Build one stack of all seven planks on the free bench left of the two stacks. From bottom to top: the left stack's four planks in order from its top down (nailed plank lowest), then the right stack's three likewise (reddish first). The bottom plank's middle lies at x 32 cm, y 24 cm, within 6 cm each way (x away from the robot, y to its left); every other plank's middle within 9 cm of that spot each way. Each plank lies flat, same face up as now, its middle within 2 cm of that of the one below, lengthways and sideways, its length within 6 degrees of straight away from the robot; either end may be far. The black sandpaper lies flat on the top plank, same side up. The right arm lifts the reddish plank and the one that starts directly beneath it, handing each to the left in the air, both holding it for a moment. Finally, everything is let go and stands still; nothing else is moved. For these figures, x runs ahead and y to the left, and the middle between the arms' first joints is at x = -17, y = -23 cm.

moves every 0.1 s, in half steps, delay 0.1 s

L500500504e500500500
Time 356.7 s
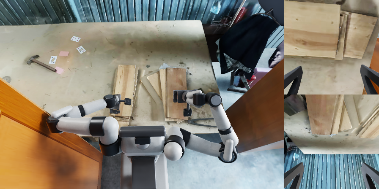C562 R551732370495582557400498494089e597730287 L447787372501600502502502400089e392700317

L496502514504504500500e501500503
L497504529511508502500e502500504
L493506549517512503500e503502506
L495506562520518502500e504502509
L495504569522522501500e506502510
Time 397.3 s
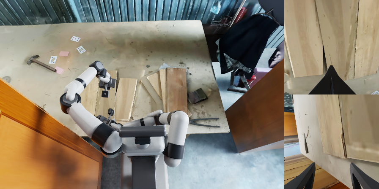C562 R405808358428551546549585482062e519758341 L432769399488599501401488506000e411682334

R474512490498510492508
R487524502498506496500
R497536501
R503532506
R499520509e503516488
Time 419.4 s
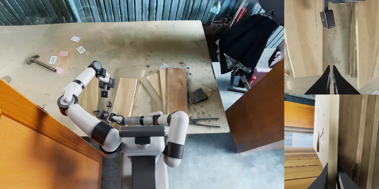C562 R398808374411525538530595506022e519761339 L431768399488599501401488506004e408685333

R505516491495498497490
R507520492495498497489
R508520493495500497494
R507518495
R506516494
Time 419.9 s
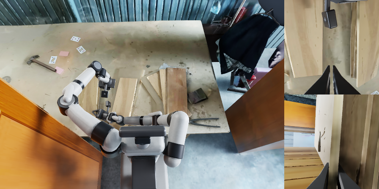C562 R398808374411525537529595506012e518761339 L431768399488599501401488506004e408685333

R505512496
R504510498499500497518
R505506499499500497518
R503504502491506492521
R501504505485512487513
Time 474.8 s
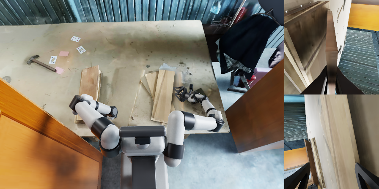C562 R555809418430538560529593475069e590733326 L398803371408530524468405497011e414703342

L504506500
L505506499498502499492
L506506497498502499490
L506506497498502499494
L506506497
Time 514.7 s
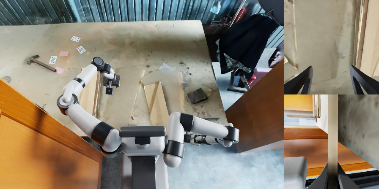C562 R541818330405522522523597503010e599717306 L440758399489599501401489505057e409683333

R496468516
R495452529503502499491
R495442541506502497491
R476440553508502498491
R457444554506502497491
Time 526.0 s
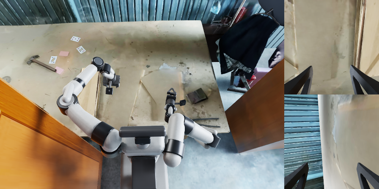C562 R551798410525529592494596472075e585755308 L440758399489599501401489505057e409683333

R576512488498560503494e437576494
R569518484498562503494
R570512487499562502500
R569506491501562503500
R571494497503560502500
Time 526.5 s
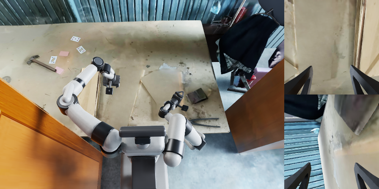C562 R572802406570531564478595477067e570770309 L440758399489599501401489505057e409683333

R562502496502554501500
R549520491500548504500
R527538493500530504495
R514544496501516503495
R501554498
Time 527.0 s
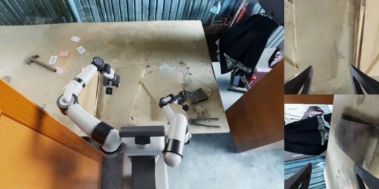C562 R585806405588530537473595488062e552778315 L440758399489599501401489505057e409683333

R498560496
R495544497
R497530498
R499512502
R500504500
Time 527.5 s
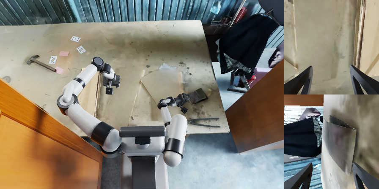C562 R584815404588531536472595488062e544781313 L440758399489599501401489505057e409683333

hold
hold
R504504500
R509506501
R512508500
R512508500
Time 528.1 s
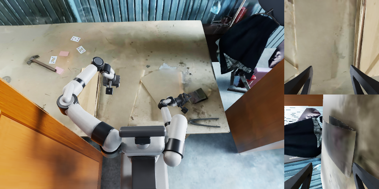C562 R586816404588531536472595488062e543781313 L440758399489599501401489505057e409683333

R511508502
R512504503e486502504
R513502505e485502505
R509502505
R509504505
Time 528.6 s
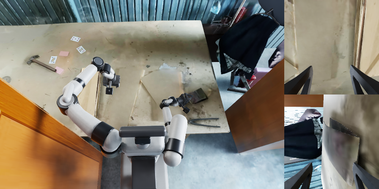C562 R588817405588531536472595488062e542781313 L440758399489599501401489505057e409683333

R512500507
R512500507
R508500509
R511500509
R509500508
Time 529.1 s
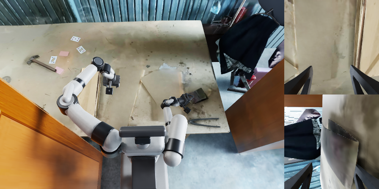C562 R591818405588531536472595487062e542781314 L440758399489599501401489505057e409683333

R505498507500502500491
R503498506500502500491
R501496505500500500481
R502494504500500500486
R502494504500500500479e492500502
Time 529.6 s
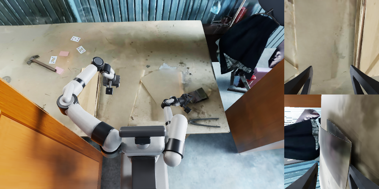C562 R591818406588531535471595487037e542781315 L440758399489599501401489505057e409683333

R501492505503500499486e489502503
R500498504502500501479
R496500502500498500486
R499500502500500500485
R500500500500500500493
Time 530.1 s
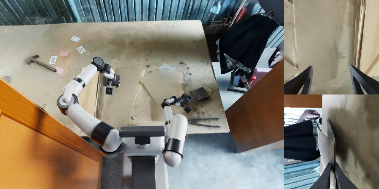C562 R592818406588531535472595487000e542781315 L440758399489599501401489505057e409683333

R500488500
R502474501
R499454502
R507440500
R508444502
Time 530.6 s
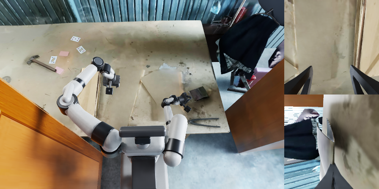C562 R590812406588533535470594487000e544780315 L440758399489599501401489505057e409683333

R508454502
R504474500
R504486500
R503494499
R503494499
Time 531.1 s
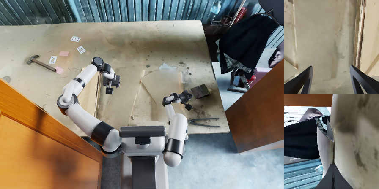C562 R591807407588532536471595487000e549779315 L440758399489599501401489505057e409683333

R503494499
R503494499
R503494499
R503494499
R503496499
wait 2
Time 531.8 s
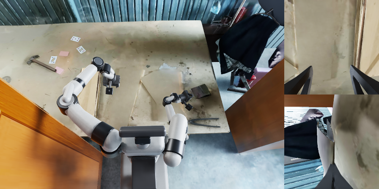C562 R591806406588532535471595487000e550779314 L440758399489599501401489505057e409683333

hold
R487496502500492500500
R474494501500482500500
R460492502501472498500
R454502496498466499500
R449502496498464499500e556488458
R451498497498464499500e562480464
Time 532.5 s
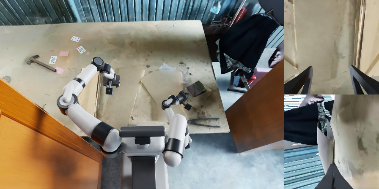C562 R580803408577531556474595483000e557778308 L440758399489599501401489505057e409683333

R457492498499464497500
R456492500499462497500
R445500499498460499500
R446502497498462499500e557466477
R448498498500462500500e564458486
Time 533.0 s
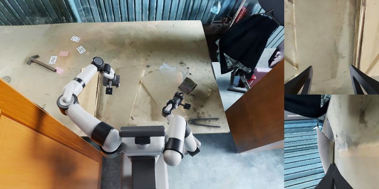C562 R567800409555530578482595476000e569773300 L440758399489599501401489505057e409683333

R452492500501462498500
R451484504504462498500
R448498498498462499500
R449502496498462499500
R448494498500462500500
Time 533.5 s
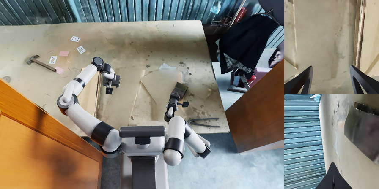C562 R554796410526529592492596473000e580765297 L440758399489599501401489505057e409683333

R443496495500464500500e533468496
R441496494500464500500
R435496493500464500500
R433494492500466500500
R427494490502466501500
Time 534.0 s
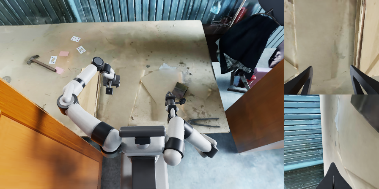C562 R541795409499529596501596471000e586759297 L440758399489599501401489505057e409683333

R423488490502466501500
R414488485502468501500
R409488482502468501500
R397492475502468501500
R388494475502470501500e488502537
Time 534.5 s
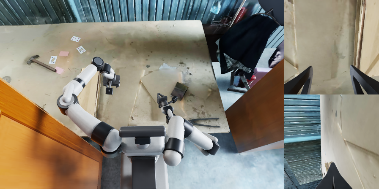C562 R517792403468528591510596474000e587757301 L440758399489599501401489505057e409683333

R382496472499470502500e483502546
R390490478503470499500
R388484482504470500500
R381496471499470502500e467512550
R381498473499470502500e463506560
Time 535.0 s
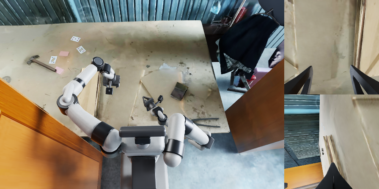C562 R486793394444529578516596476000e580760310 L440758399489599501401489505057e409683333

R387490484504470500500
R385490487505468503500
R378498476501466503500
R382502481501466503500e445498568
R383498483502466504500e443488576
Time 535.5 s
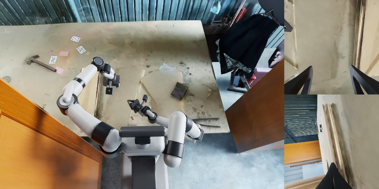C562 R458793388425529560522596482000e568763322 L440758399489599501401489505057e409683333

R385496492504464505500
R381496494501464505500
R380498489500462507500
R381496487500462507500e413480563
R381494490500464507500e406472564
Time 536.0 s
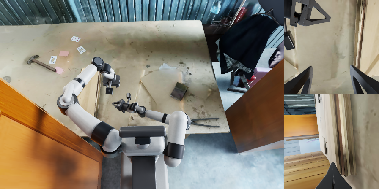C562 R434796386411527536525596490000e552761336 L440758399489599501401489505057e409683333

R380492489503462506500
R377492485500462507500
R380492484500464507500
R406498490500474507500
R433504489500482507500
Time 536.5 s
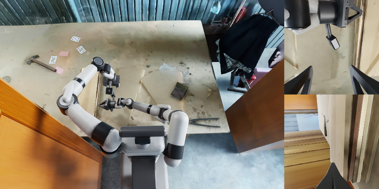C562 R405799383403524505524597499000e526754348 L440758399489599501401489505057e409683333

R466512492500490504500
R486518496
R497510498
R498504496
R494494494
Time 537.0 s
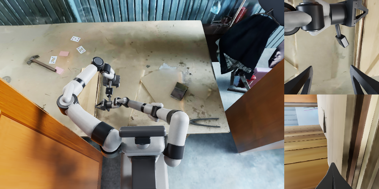C562 R402803383403524502524597500000e517751349 L440758399489599501401489505057e409683333

R494494494
R494494494
R494494494
R495496497
R497498498
hold
R503504499
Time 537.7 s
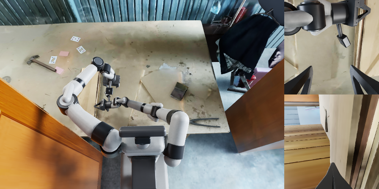C562 R401802382403522501522597500000e517751349 L440758399489599501401489505057e409683333

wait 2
R500484500
R500468500
R514452504500506500500
R537458512499512497500
R591486522498526492500
R632508532497540489500
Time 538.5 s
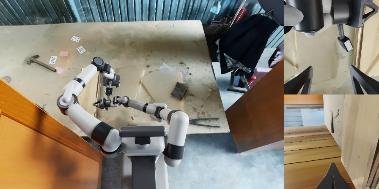C562 R405790383403521509520598498000e529754347 L440758399489599501401489505057e409683333

R654522533494546487500
R657530528492546486500
R650522524493544489500
R646516524494544490500e604480463
R648518523493546492514e595472462
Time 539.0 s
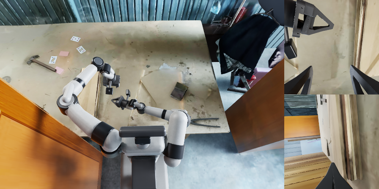C562 R442792392416528546525596486000e558757338 L440758399489599501401489505057e409683333

R648516520495546493507
R648510527497550494507
R645514521496552495500
R646516519497554498510
R646514519501554498509
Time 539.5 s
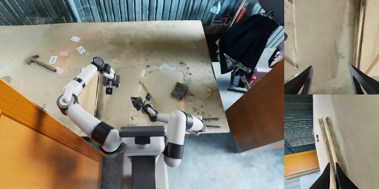C562 R478795398445533576519594473012e575753327 L440758399489599501401489505057e409683333

R644516514501556498514e536494454
R644518514498558499510
R642516514497560501515
R643516513499560502511
R638520508499558502515
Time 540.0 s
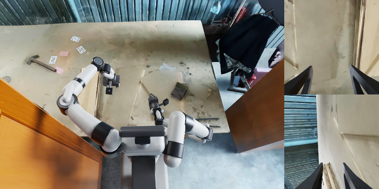C562 R515797404491531595504595469034e581755315 L440758399489599501401489505057e409683333

R641522507497560501510e489542450
R638518508497558501515e481550452
R632522502496558502511
R607528502497548505512
R598532506498542503507
